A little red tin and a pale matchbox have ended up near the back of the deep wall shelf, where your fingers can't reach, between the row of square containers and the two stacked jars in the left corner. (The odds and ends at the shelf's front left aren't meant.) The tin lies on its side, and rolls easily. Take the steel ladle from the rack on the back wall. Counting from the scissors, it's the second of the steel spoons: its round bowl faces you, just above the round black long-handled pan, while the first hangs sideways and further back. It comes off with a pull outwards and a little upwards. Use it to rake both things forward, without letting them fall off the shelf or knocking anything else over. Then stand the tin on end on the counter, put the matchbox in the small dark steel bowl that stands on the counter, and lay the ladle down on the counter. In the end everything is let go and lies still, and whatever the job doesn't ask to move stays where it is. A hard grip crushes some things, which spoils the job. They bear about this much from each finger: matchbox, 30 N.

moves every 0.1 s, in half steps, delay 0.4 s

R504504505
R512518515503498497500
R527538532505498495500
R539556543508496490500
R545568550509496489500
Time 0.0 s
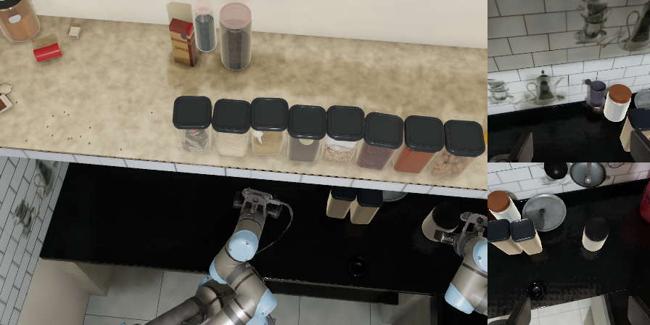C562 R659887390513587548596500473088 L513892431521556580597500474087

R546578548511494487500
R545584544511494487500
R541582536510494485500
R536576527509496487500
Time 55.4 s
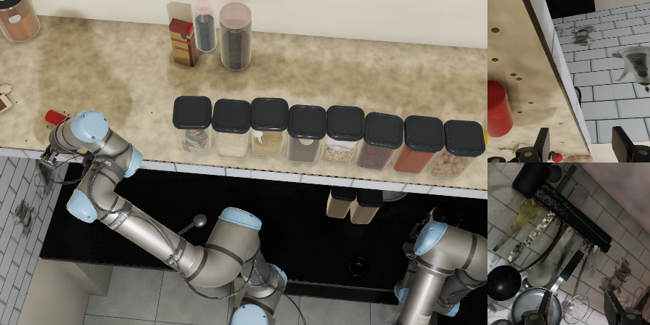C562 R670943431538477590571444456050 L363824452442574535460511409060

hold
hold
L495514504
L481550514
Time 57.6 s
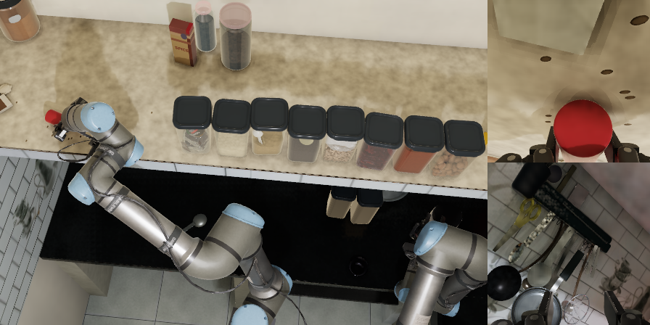C562 R670943431538477590571444456050 L361836462442572539456513411043

L498456501
L500442500
L500460500
L500488500
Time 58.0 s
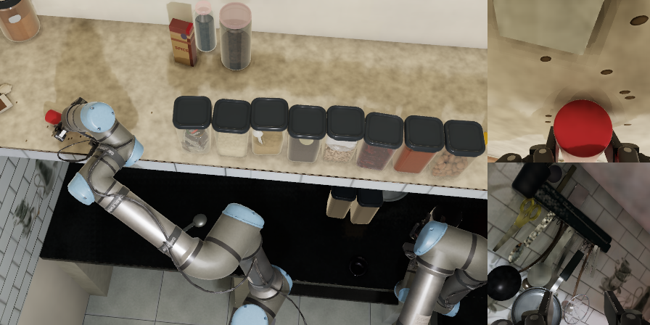C562 R670943431538477590571444456050 L361836462443572539456513411043

hold
hold
hold
hold
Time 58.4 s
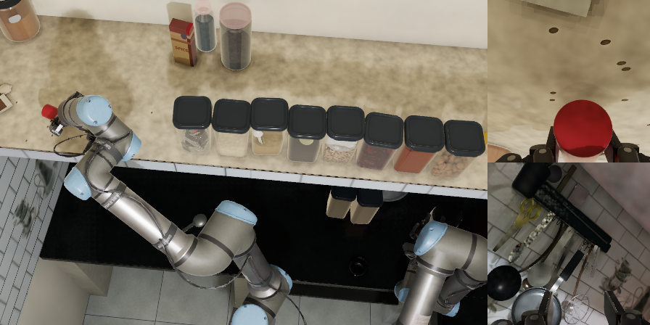C562 R670943431538477590571444456050 L361829462443572539457513411043

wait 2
L485492483507494502490
L442476441521480501490
L392456378539460498490
L355436318553446498490
L348426276562438500490
L361420256565440503490
L390424263561446504490
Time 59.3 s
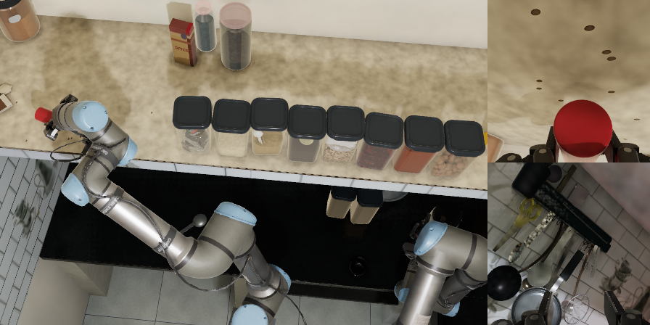C562 R670943431538477590571444456050 L347824448436566540471528408043

L424438299550458507490
L460460368533472506490
L484482442513488503490
L499494488
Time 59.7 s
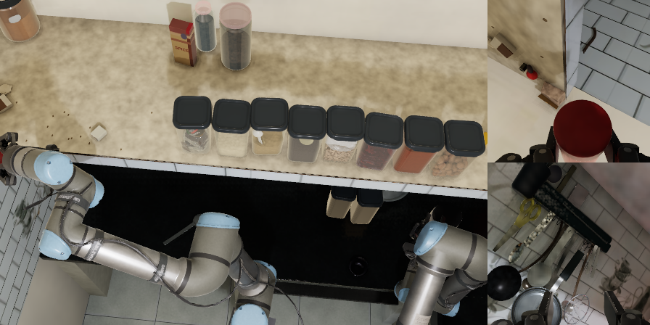C562 R670943431538477590571444456050 L325812410423551537500560420043

hold
hold
hold
L483534513502502493490
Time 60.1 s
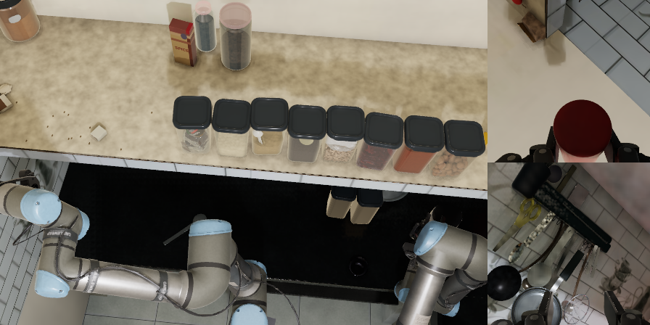C562 R670943431538477590571444456050 L320806393417544534508570429043

L440624545511506478490
L393756595523510454490
L417706576517508464490
L421782606522508451490
L434892646527510432490
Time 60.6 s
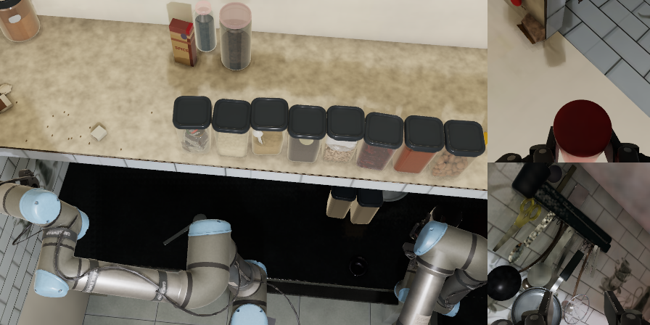C562 R670943431538477590571444456050 L313820398422549538512572432043

L448850630525508439490
L500880637523506432490
L513724579514502459490
L564900636519502426490
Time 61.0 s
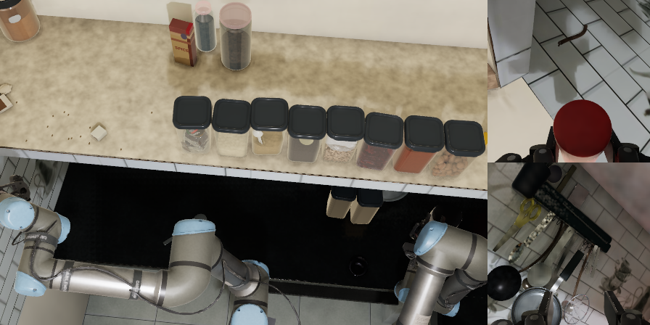C562 R670943431538477590571444456050 L298880420446567551535573442043

L550726576509500458490
L624886622512498424490
L582714567507498457490
L668844597509496427490
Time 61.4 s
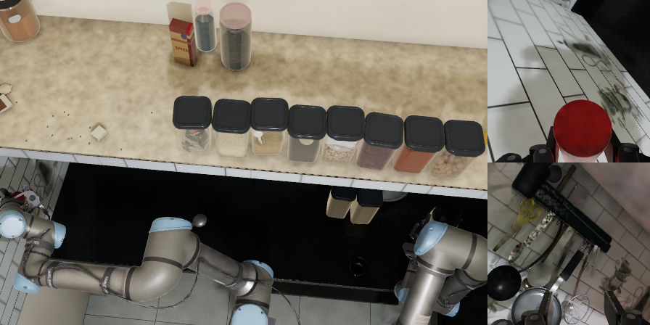C562 R670943431538477590571444456050 L303936440472575560559562449043

L599682550504496462490
L684786568503494435490
L699754552502492437490
L676718543500494446490
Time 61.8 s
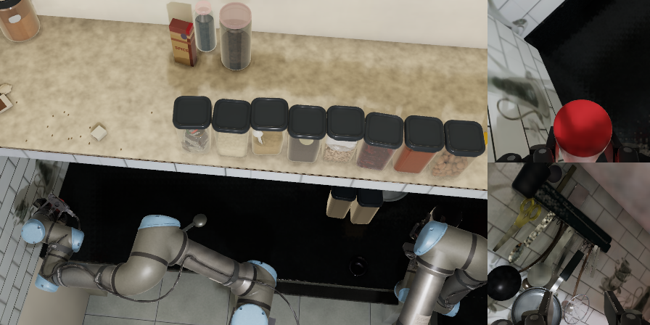C562 R670943431538477590571444456050 L319979453495577563576544452043

L632642522498496461490
L590588511498498476490
L575572509499498480490
L518516504
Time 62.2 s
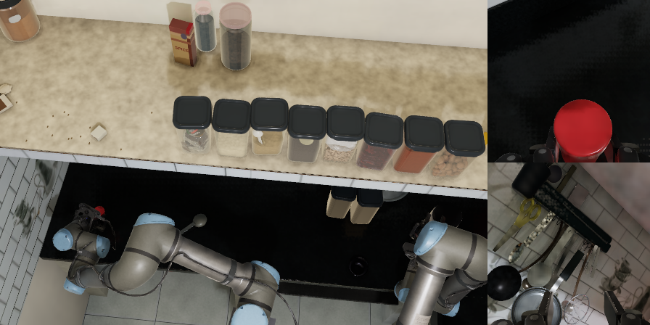C562 R670943431538477590571444456050 L355999464524572565589509456043

hold
hold
hold
hold
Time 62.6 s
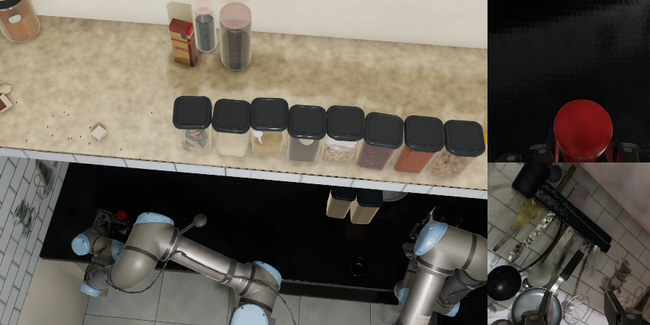C562 R670943431538477590571444456050 L366999466530570564590500457043

L500512500
L500530500
L500538500
L500524500
L500508500
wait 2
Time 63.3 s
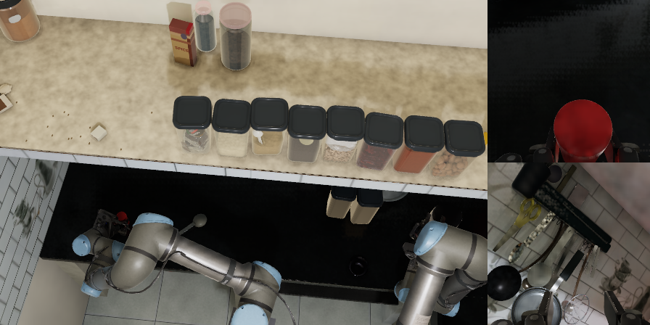C562 R670943431538477590571444456050 L366999466530570564590500457043

hold
L500500500500500500517
L500500500500500500517
L500500500500500500517
L500500500500500500512
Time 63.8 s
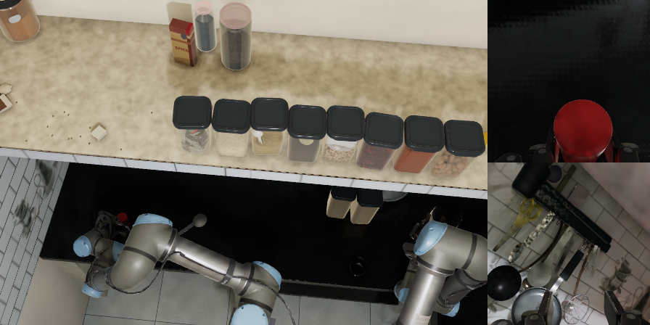C562 R670943431538477590571444456050 L366999466530570564590500457043

hold
hold
L489464482
L473398447
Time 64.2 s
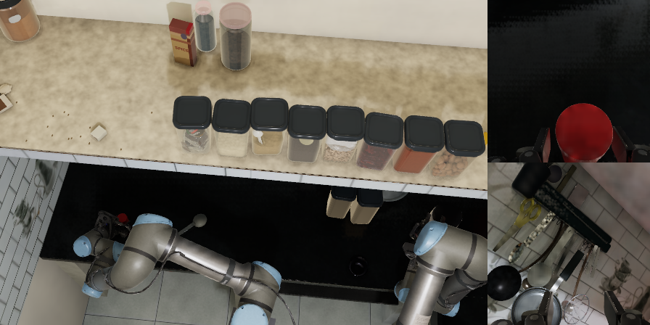C562 R670943431538477590571444456050 L366999466530570564590500457060

L469368432
L480412456
L494472487
hold
hold
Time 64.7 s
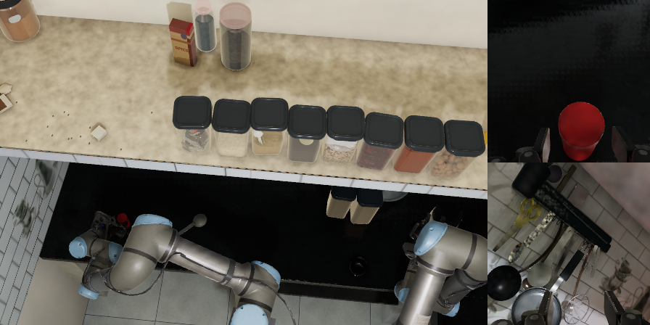C562 R670943431538477590571444456050 L362999458531570564590500457060

hold
L491486496500498500500
L467448492496492501500
L433390483490484503500
L403326472485474506500
L389270458482466509500
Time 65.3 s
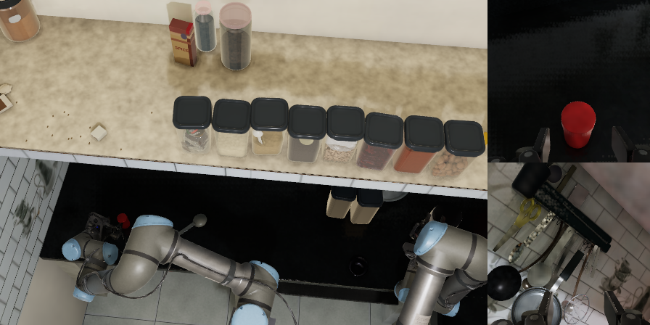C562 R670943431538477590571444456050 L361999457530570564590500457060

L387220442482458511500
L431308459488472508500
L442284447489466507500
L454232430488456509500
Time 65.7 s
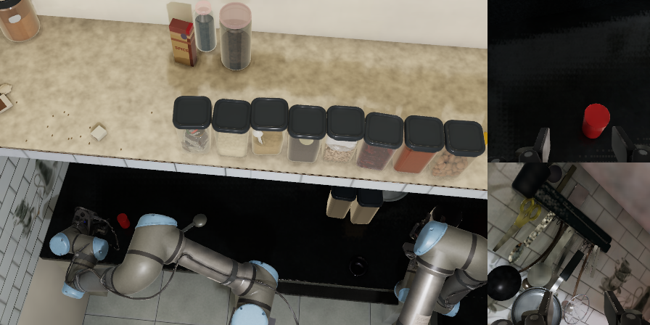C562 R670943431538477590571444456050 L346999452519576562596500471060

L460260438491462511500
L487254429491460511500
L515218411493450512500
L514250422495458512500
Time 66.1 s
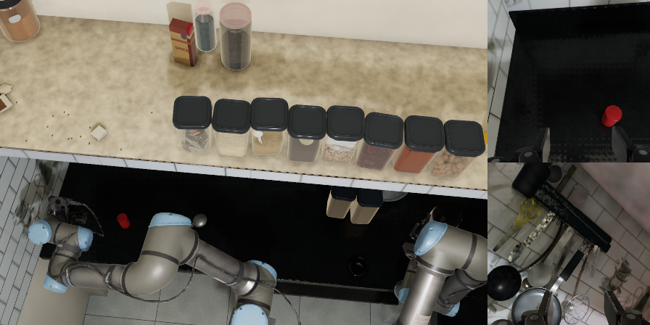C562 R670943431538477590571444456050 L333955442500582557600503495060

L542260420499458513500
L570242408499452513500
L565272420501456512500
L581300426504460514500
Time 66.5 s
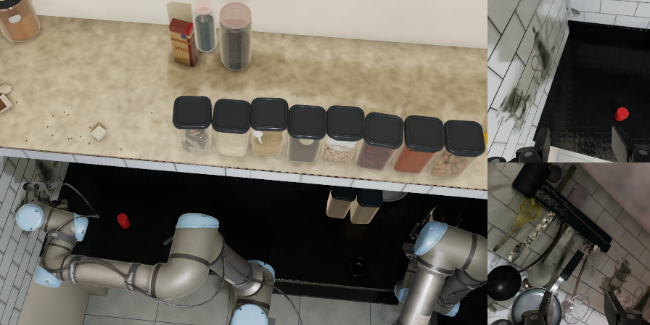C562 R670943431538477590571444456050 L334904426477584550596512524060

L605302420506458513500
L593324431504464514500
L592360442505470511500
L593376446507470511500
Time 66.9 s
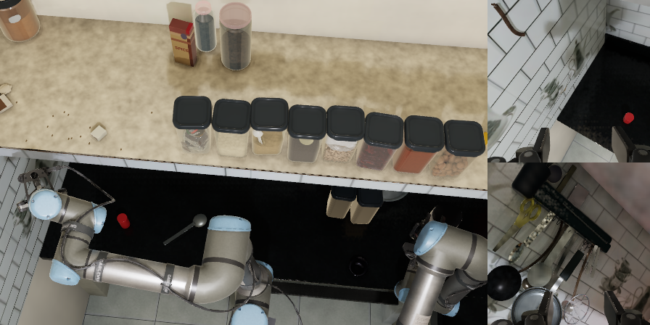C562 R670943431538477590571444456050 L347864412458581542585518550060

L612358438508468512500
L571416462504480507500
L531466483501492504500
L507492496
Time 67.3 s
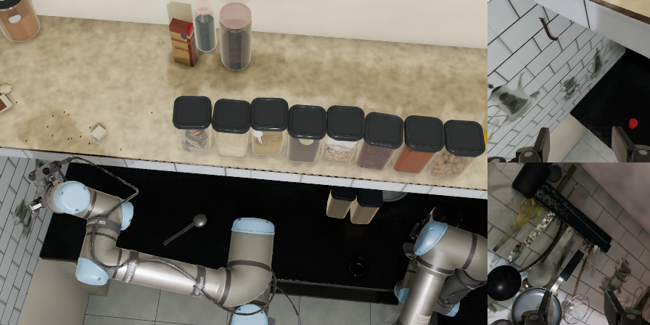C562 R670943431538477590571444456050 L364837401445576535572522566060

hold
hold
hold
L502500514501500498500
